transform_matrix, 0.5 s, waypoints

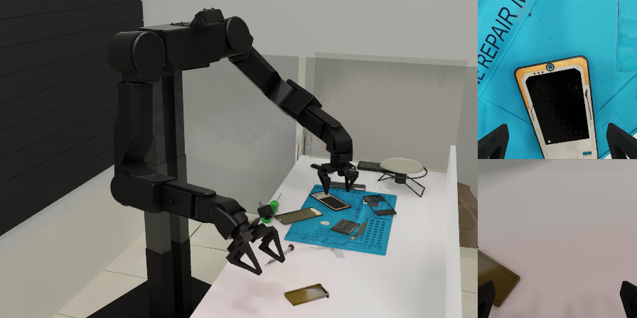R 607 -275 123, 84 -8 -53, 0 -99 15, 99. L 469 354 59, 1 -1 -100, -59 -81 0, 77. Base. Camera 1218 -1218 797, -56 75 -34, 80 60 0
right matrix: 0.535 0.004 0.845 0.607 0.131 -0.988 -0.078 -0.275 0.835 0.153 -0.529 0.123; gripper: 0.099
left matrix: 0.805 -0.593 0.013 0.469 -0.593 -0.805 -0.013 0.354 0.018 0.002 -1.000 0.059; gripper: 0.077
base: 0.000 0.000 0.000

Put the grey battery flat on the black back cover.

right matrix: 0.535 0.003 0.845 0.607 0.131 -0.988 -0.079 -0.275 0.835 0.153 -0.529 0.123
left matrix: 0.370 -0.929 0.008 0.524 -0.929 -0.370 -0.012 0.266 0.015 -0.003 -1.000 0.058; gripper: 0.078
